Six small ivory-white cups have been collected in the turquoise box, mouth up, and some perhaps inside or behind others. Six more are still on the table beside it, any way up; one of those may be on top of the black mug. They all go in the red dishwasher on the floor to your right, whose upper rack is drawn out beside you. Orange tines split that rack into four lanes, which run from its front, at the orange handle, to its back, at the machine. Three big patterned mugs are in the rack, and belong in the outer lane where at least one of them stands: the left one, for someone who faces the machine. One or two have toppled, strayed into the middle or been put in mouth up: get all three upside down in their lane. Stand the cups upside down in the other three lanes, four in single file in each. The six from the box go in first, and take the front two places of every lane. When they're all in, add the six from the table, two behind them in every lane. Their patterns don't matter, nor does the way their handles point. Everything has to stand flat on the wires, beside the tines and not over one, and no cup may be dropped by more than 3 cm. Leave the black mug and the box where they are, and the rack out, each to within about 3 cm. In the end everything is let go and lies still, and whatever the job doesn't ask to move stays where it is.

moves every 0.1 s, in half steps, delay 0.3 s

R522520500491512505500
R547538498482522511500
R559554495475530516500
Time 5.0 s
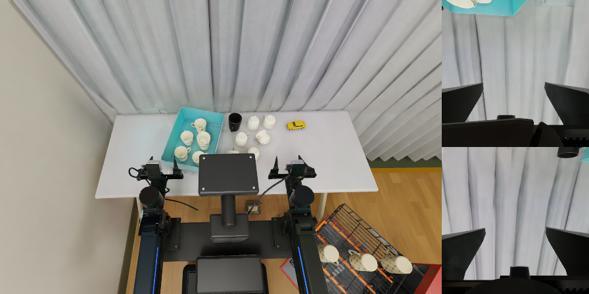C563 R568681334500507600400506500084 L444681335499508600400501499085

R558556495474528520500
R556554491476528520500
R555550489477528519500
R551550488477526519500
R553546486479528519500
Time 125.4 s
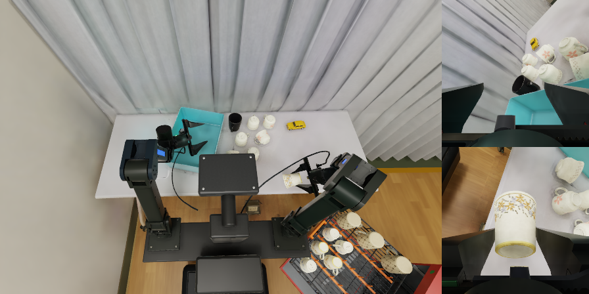C563 R587720319443580518469459586054 L483697372588517545515578440084

R553522448515482482490 L468504513498492500500
R549526445515482482490 L468504513496490499500
R547526445513484482490 L468506511496490499500
R544526442513484482490 L468506513496490499500
R540528440513482482490 L465506515496490497500
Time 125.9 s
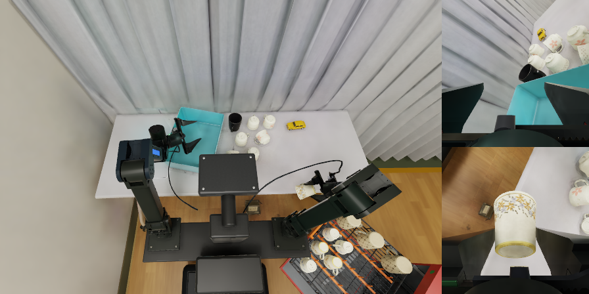C563 R599724308452584523457454577054 L476697375584517551519579441084

R536530439511482484490 L465506515496490497500
R533530436511482484490 L468506513498490498500
R527532433511482484490 L468504513498492500500
R525532433511482484490 L465504515498492500500
R521532434511480482490 L466504513496492499500
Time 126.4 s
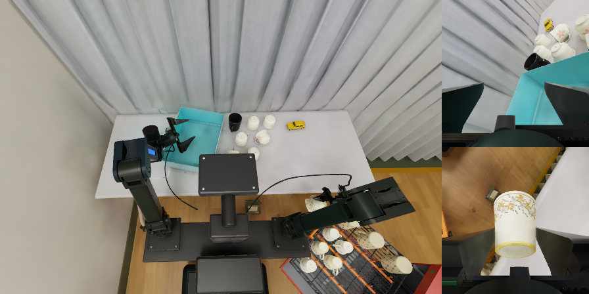C563 R610730295461588528444453568054 L468697378580517557524578443084

R517532434511480482490 L468506511496492497500
R515532434511480484490 L468506511498492498500
R513532433511480484490 L468506511498492498500
R513530431509480481490 L468504513498492498500
R513528431509480479490 L468504511496492497500
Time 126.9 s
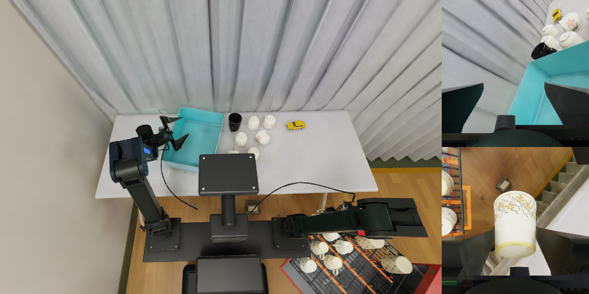C563 R616738277471590533430456557054 L459697382576517563529578445084

R511528431511480480490 L470504509496492497500
R509528431511478480490 L476504508496494497500
R509528433511478482490 L479506507496494497500
R507526434511478480490 L487506504
R505526434511480480490 L493506503
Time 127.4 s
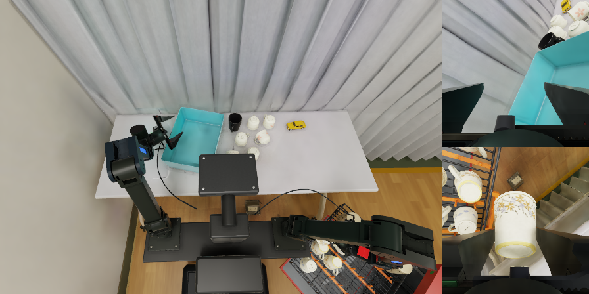C563 R619744262480591537419463546054 L453697384573516567532579447084

R504524436511480480490 L498504502
R502524436510480477490 L498504502
R500524437512482478490 L498506502
R499526441512482478490 L498506502
R497528445512484478490 L498504500
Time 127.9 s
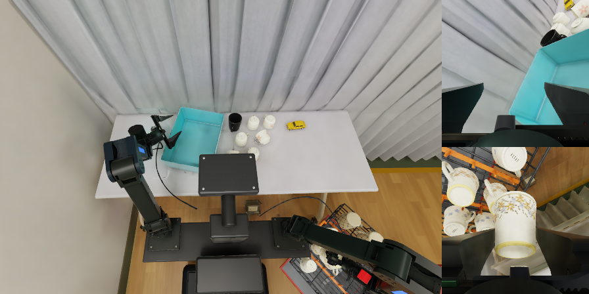C563 R621750244491591541409475534054 L452697384572516568533578447084

R490530448512484478490
R490530448511484480490
R489536456509486479490
R490544462509488481490
R491556482508490487490
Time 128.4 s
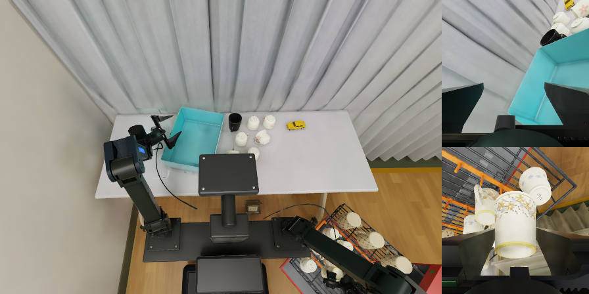C563 R622758226502589545403491523054 L452698385572516568533577446084

R494558501505494493490
R498552512507496497490
R499544508
R499524508
R496520510
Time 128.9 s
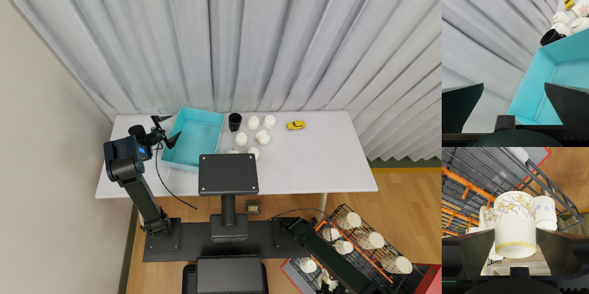C563 R620770221507588548401499517054 L452698384572516568534577446084

R496522510
R496524512
R496518512
R496516512
R494516511
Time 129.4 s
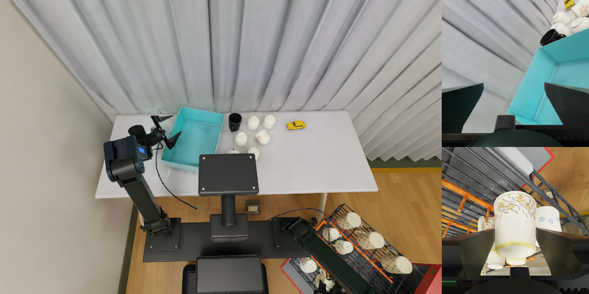C563 R621776220508588548401499517054 L452698384572516568534577446084

R494516513
R496514512
R496508512
R496504512
R496502513
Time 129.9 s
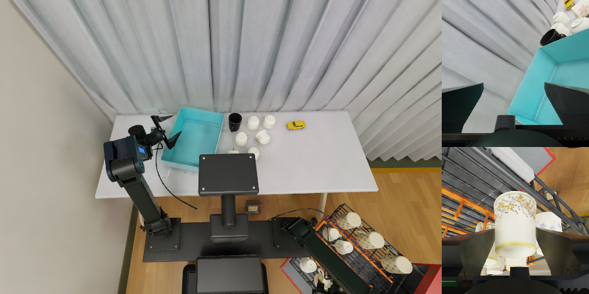C563 R621779220508588547401500517054 L452698384572516568534577446084

R494502513
R494502513
R494502513
R496500512
R496498510
R497500508
R497500504
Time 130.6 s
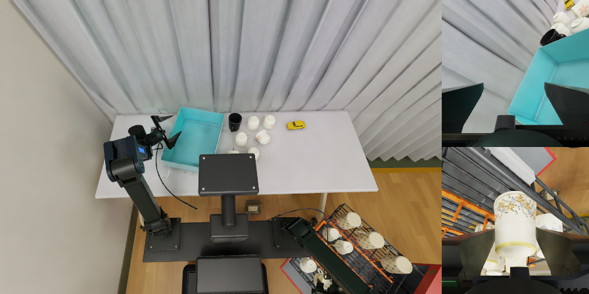C563 R620780221508587548401500517054 L452698384572516568534577446084

hold
hold
hold
R500500500500500500522
R500500500500500500522
R500474500498500500518
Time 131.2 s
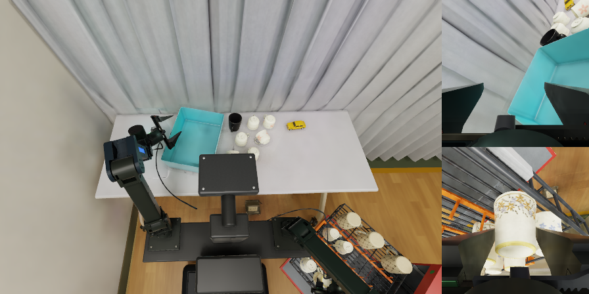C563 R620780221508587549401499517054 L452698384572516568534577446084

R498448498
R503434494
R503434496
R503440521499502508500
R508444540496504512500
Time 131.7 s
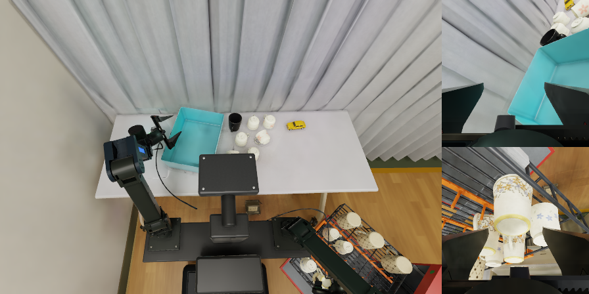C563 R620772221508587549401500517075 L452698384572516568534577446084

R509458558493506515500
R506470562491508517500
R507478558487510516500
R505482556485510516500
R505484556484512514500
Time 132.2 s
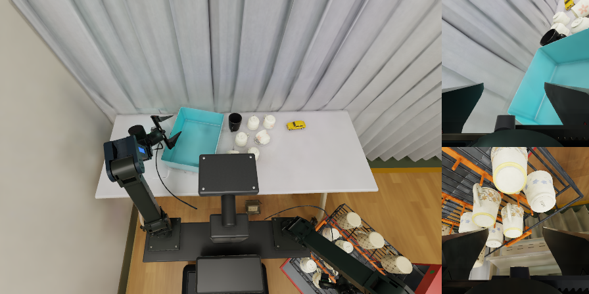C563 R621759235501588548402491519075 L452698384572516568534577446084

R503484555484512514500
R503484557484512512500
R501484559484512512500
R501486557484512510500
R501484557485514508500
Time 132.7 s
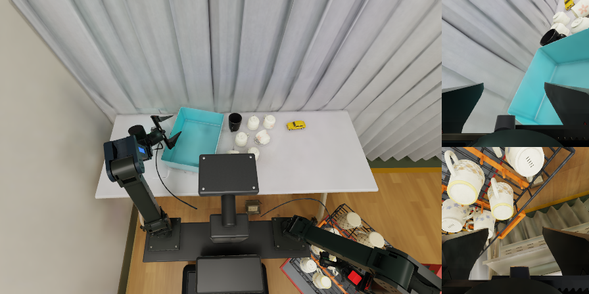C563 R620754250494591542405482525075 L452698384572516568534577446084

R503482559483514505500
R503482559485514504500
R503482557486514502500
R503482559486514502500
R505482559486514500500
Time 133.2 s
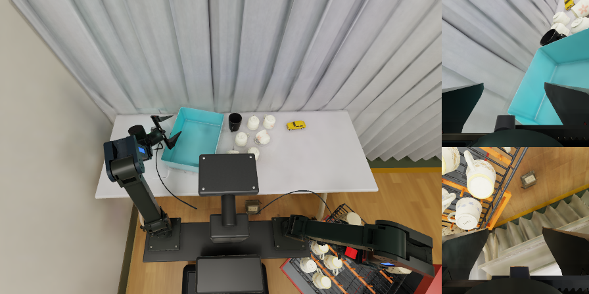C563 R617749269489593534409477534075 L452698384572516568534577446084

R504480561488514500500
R502480563490514498500
R500480563490514498500
R496480564490514496500
R494480564490514496500
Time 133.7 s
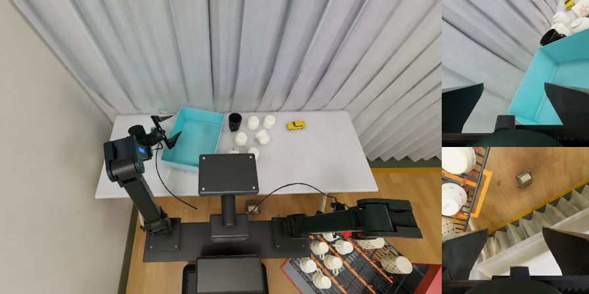C563 R615745284487595528412476541075 L452698384572516568534577446084

R494480564492514497500
R492482563493514495500
R487482565493512495500
R485482565493512493500
R485482565493514491500
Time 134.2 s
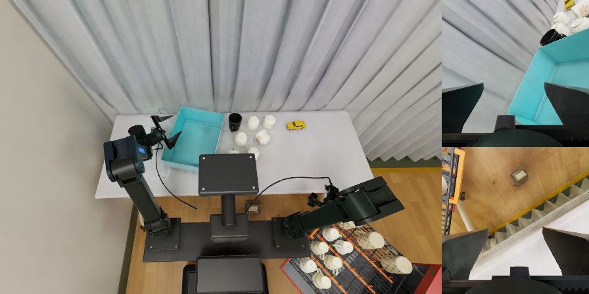C563 R609740300487596523415477547075 L452698384572516568534577446084

R485482566496516489500
R488482563496514489500
R486482563498514489500
R483482566498514488500
R482482562500514488500
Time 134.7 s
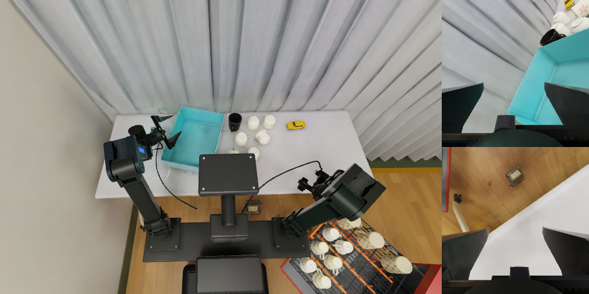C563 R600737314488598518418480553075 L452698384572516568534577446084

R482480564502516486500
R479480567503516484500
R476478571505516485500
R474478571505516485500
R474478571505516485500
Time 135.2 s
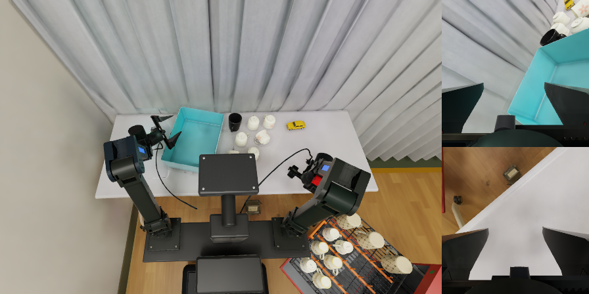C563 R591734327493599515421485559075 L452698384572516568534577446084

R472478572507518485500
R472478572509518483500
R472478572511518484500
R472478572511518484500
R470478574511518484500
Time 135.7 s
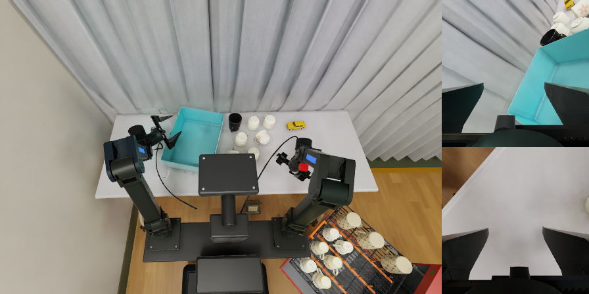C563 R579730342501599515426491566075 L452698384572516568534577446084

R468480574511518484500
R466482571511516484500
R463486567511516482500
R459490562511516482500
R464492557511514484500
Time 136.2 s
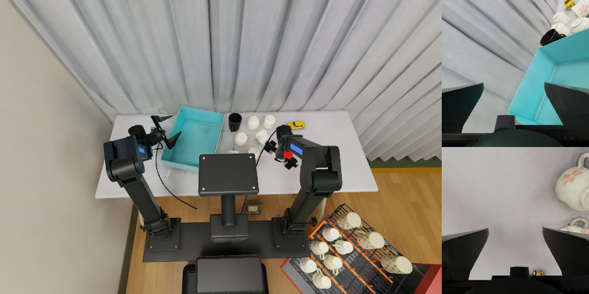C563 R569728354510598517431495572075 L452698384572516568534577446084

R478490547510512485500
R484492538510510487500
R484496534510508487500
R485498532510508489500
R489494531510506489500
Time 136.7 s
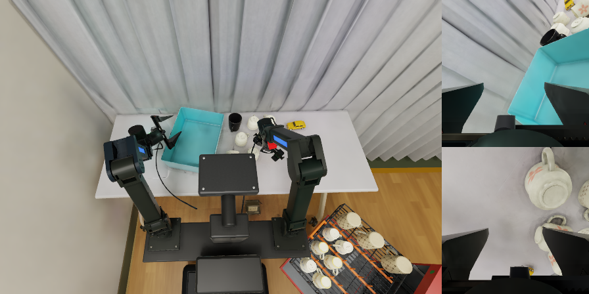C563 R560728363518597517436498577075 L452698384572516568534577446084

R493492529510506489500
R494492527512504490500
R496494526512504490500
R496494528509504491500
R495492530509506491500
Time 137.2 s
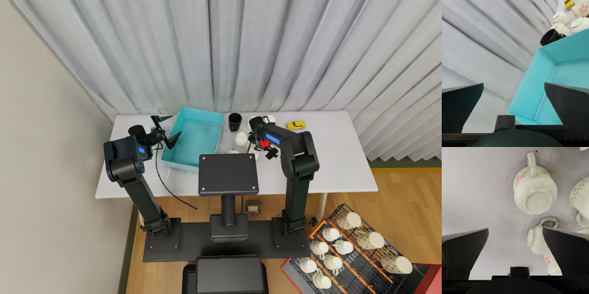C563 R555729365522596517437500578075 L452698384572516568534577446084

R498492526509504491500
R503492521511502492500
R507490519511502494500
R507490519509502493500
R507490521509502493500
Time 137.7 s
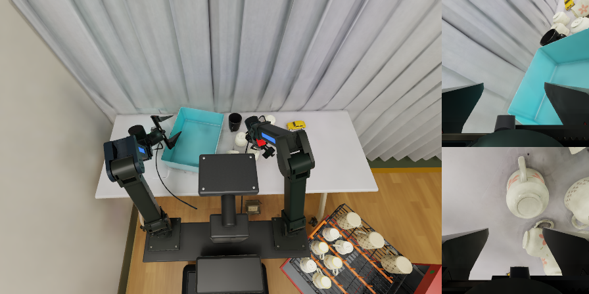C563 R553730367524596517438502579075 L452698384572516568534577446084

R507488521511502494500
R504492515509502495500
R500496510
R501496504
R502498502
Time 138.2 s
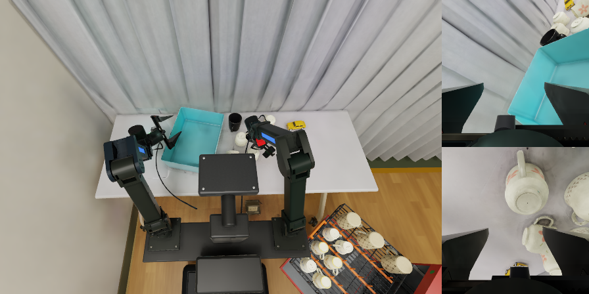C563 R553729368526594520439501579075 L452698384572516568534577446084

hold
hold
hold
hold
hold
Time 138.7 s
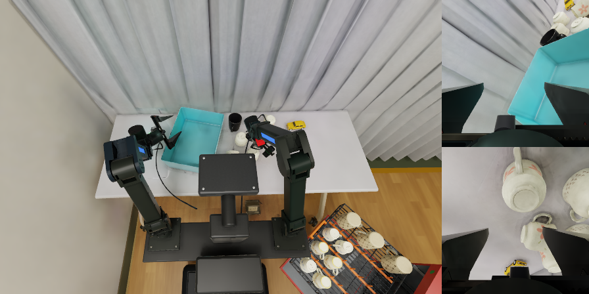C563 R554729369527594521439500579075 L452698384572516568534577446084

hold
R478494496
R456488495504500503500
R448502485500500502500
R453518478
R480546487
R500568498
R510558504
R505536505
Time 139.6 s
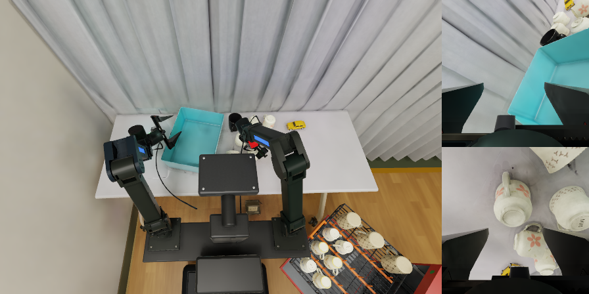C563 R544733366526594521439499579075 L452698384572516568534577446084

R503524507
R502518500
R503510496
R502506498498498498460
R502504498498498498460
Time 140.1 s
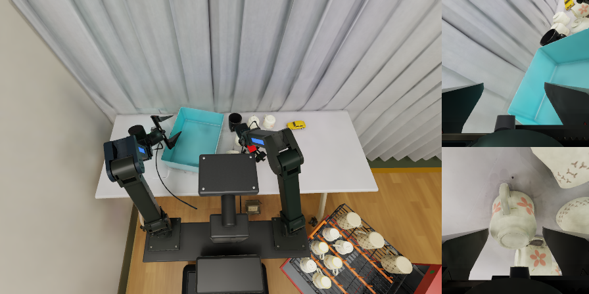C563 R545740367526594522440499580075 L452698384572516568534577446084

R502504498496498499460
R502506498496498499460
R500504498498500500460
R500458498
R500414498
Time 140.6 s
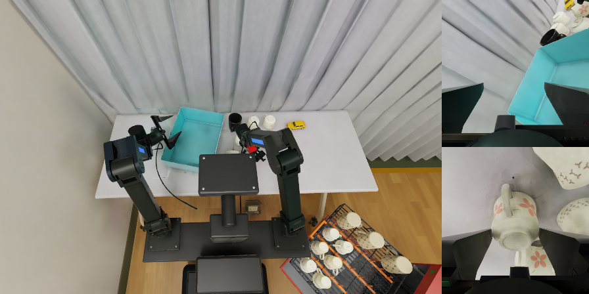C563 R545740367527594522439499579062 L452698384572516568534577446084

R498426500
R497466504
R501498496
hold
hold
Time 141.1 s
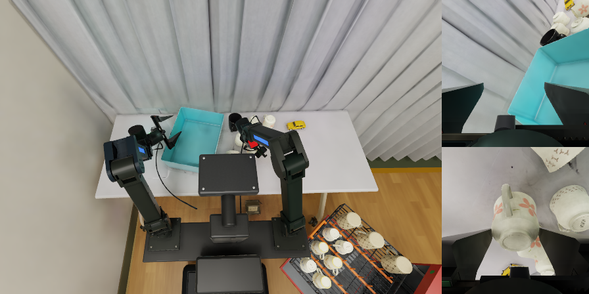C563 R545729367527594521439499579062 L452698384572516568534577446084

hold
R509484491498504502490
R521472483495508503490
R540476468491516507490
R552488454487522508490
R557496446485524508490
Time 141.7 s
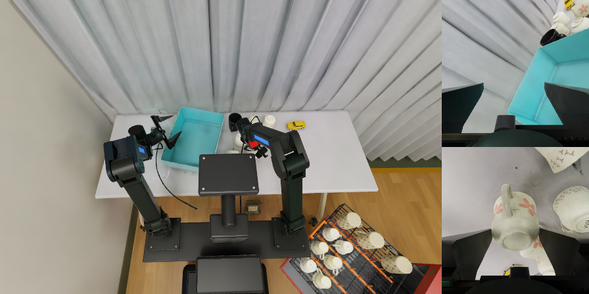C563 R548727365527595518442501581062 L452698384572516568534577446084

R553498446487526508490
R551500448489526508490
R545504450489524508490
R545504450489526506490
R547504447489528508490
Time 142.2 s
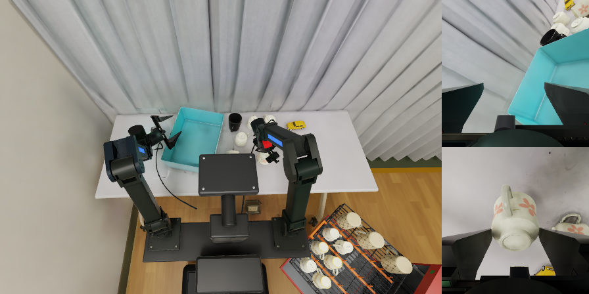C563 R561726354524597504457507590062 L452698384572516568534577446084

R543504448489526508490
R543504448489526506490
R543504444489526506490
R546504441489528506490
R546502441489530506490
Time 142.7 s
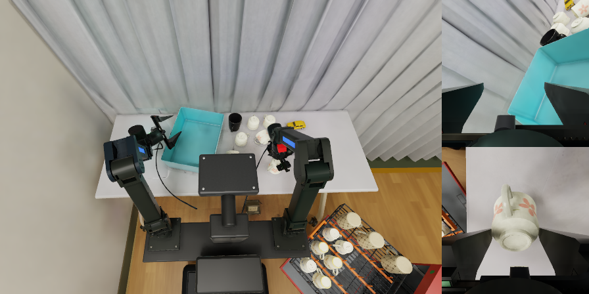C563 R573728342519598490476514596062 L452698384572516568534577446084

R544502440491530505490
R544502440491530505490
R544502440491528505490
R544502440491528505490
R544502440491528503490
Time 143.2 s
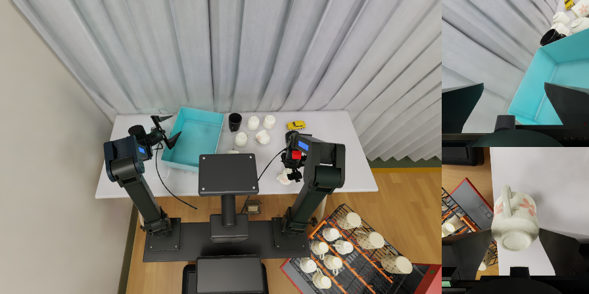C563 R586729327511597478501522598062 L452698384572516568534577446084

R544502440491526503490
R546502441492524501490
R547504437492524501490
R546504439494524499490
R544504438494522499490
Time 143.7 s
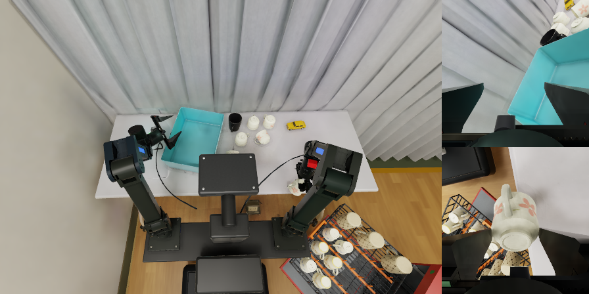C563 R597731315503596472522527594062 L452698384572516568534577446084

R544506438494522497490
R542506438494522497490
R541508436494520497490
R537512433494520497490
R535512433494520499490
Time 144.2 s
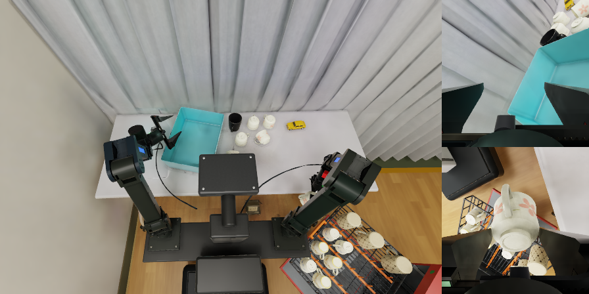C563 R608732300497595468542530586062 L452698384572516568534577446084

R533514432494520499490
R531514432494520497490
R527516431494520497490
R525516431495520495490
R526516429495520495490
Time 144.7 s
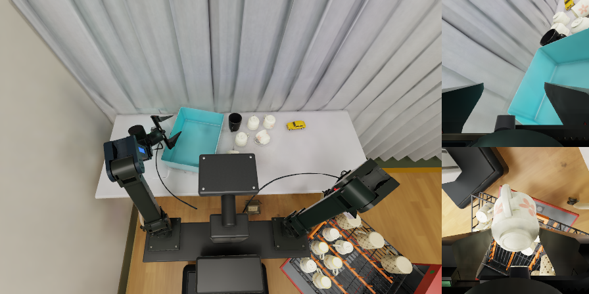C563 R617736283492594466559532574062 L452698384572516568534577446084

R524516429494520497490
R522518429494520497490
R522518429495520495490
R524516429495520493490
R524516429495520493490
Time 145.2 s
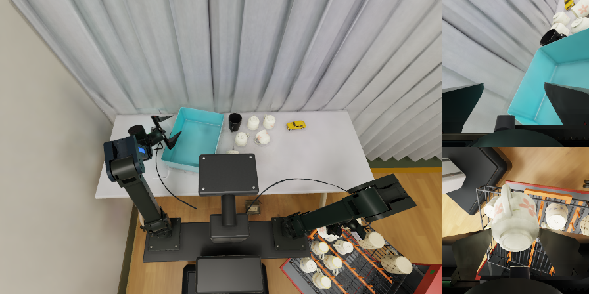C563 R622741266487593465573533560062 L452698384572516568534577446084

R524516427495520493490
R522516429495520493490
R522516429495520493490
R524516429495520493490
R524516427495520491490
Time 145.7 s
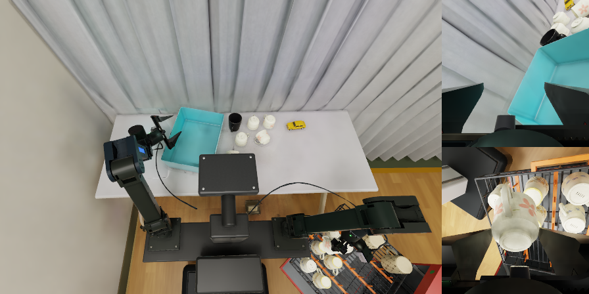C563 R627745251485593466584530545062 L452698384572516568534577446084

R524514427495520491490
R526514427495520491490
R526514429495520491490
R526514429495520491490
R526514429496520489490
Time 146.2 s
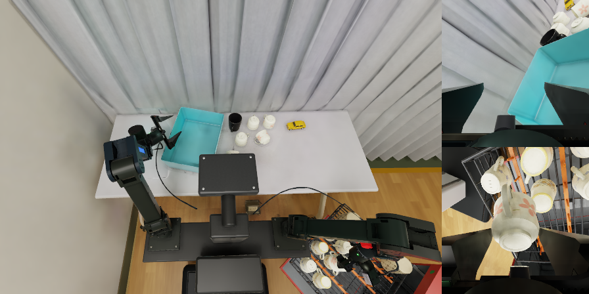C563 R632750234485593467592525529062 L452698384572516568534577446084

R526514429496520489490
R524514429496520489490
R526514429496520487490
R525514431498518488490
R525516431498518488490
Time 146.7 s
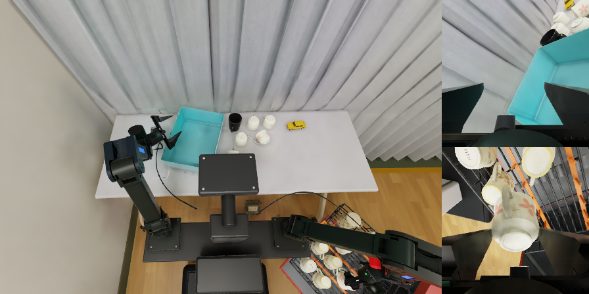C563 R638754217486593467598518511062 L452698384572516568534577446084

R523518431498518486490
R521518431498520486490
R521520433498518486490
R521522433498518486490
R518532438498516488490
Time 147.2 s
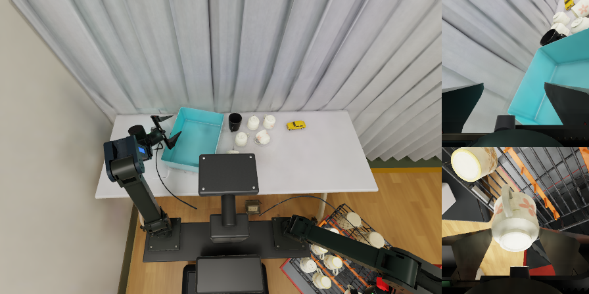C563 R642758200489594467599510496062 L452698384572516568534577446084

R518538442498516488490
R514552466500510490490
R510556485499504494490
R508552499
R509540497
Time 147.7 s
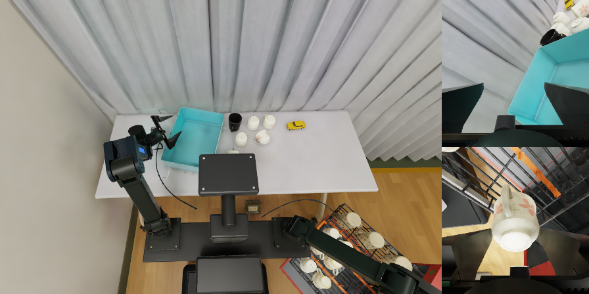C563 R645767186493594467599502483062 L452698384572516568534577446084

R511524494
R509518495
R509518497
R507520497
R507518497
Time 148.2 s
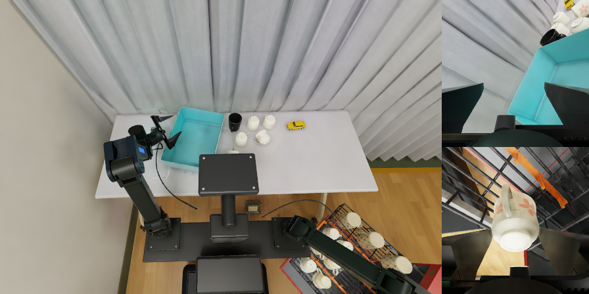C563 R645776186493594467599502483062 L452698384572516568534577446084

R507516497
R507514497
R507514497
R505510497
R505504497
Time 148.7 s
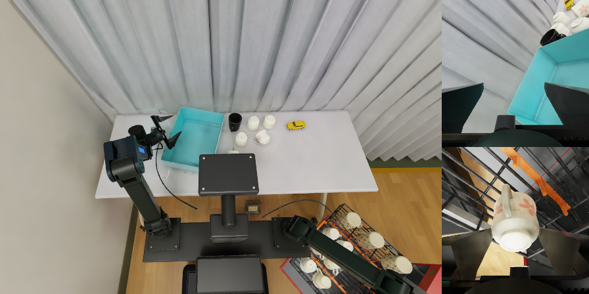C563 R646780186493594467599501483062 L452698384572516568534577446084

R505502497
R505500497
R504500499
R504502499
R504502499
hold
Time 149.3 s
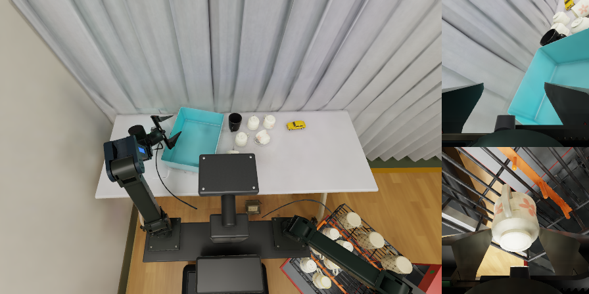C563 R646782186493594467599501483062 L452698384572516568534577446084

hold
hold
R500500500500500500522
R500500500500500500522
R500474500500500500518
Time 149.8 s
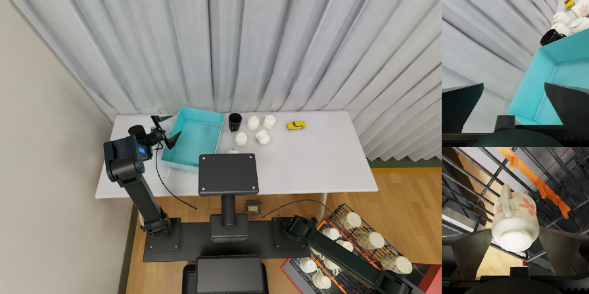C563 R646782186494594467599500483062 L452698384572516568534577446084

R500448502
R500430502
R499430504
R491446531506488501500
R485456552508478499500
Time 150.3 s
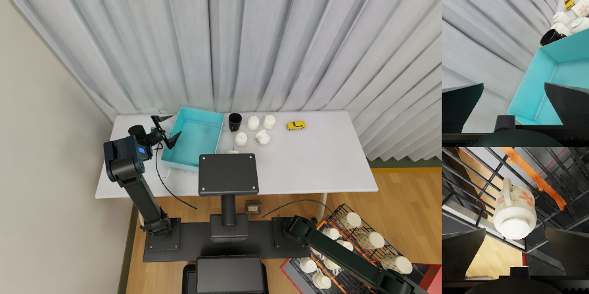C563 R647774185495594466599499483083 L452698384572516568534577446084

R486470571511468498500
R492476574511462496500
R498486550507472495500
R496488550507472495500
R490486561507468495500
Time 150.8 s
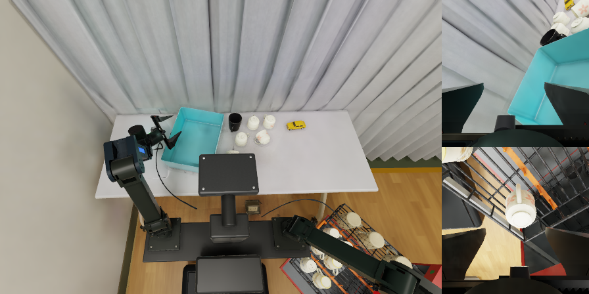C563 R643764197501596471600499500083 L452698384572516568534577446084

R494490552507474495500
R494490552505472495500
R488486561505468493500
R491488557505472493500
R493488556505472493500
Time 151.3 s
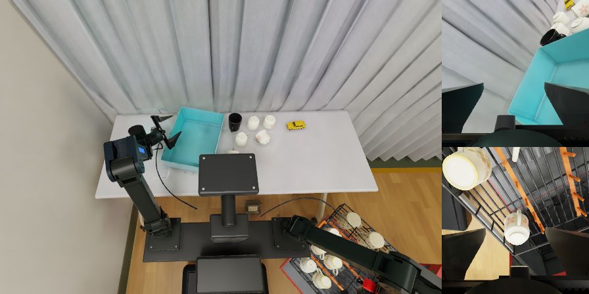C563 R641762208509597478598496521083 L452698384572516568534577446084

R488486563507468493500
R491488557507472493500
R488486559506470491500
R485484565506468491500
R489486557505472493500
